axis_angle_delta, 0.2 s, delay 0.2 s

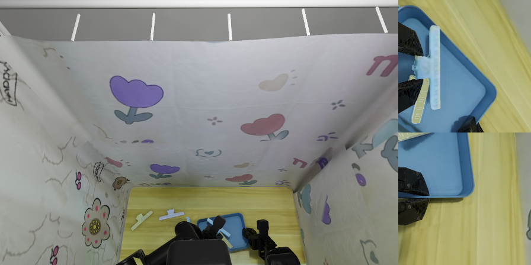R 275 -257 23, 51 28 -82, 17 -96 -22, 2. L 259 -90 67, 33 -25 -91, -60 -80 0, 35. Camera 76 -12 1446, 50 1 -87, 0 -100 -1

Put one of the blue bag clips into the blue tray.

right position: 0.0 0.0 0.0; gripper: 0.0
left position: -0.4 -5.2 -1.6; rotation: -0.01 -0.05 -1.00 11.5; gripper: 0.0
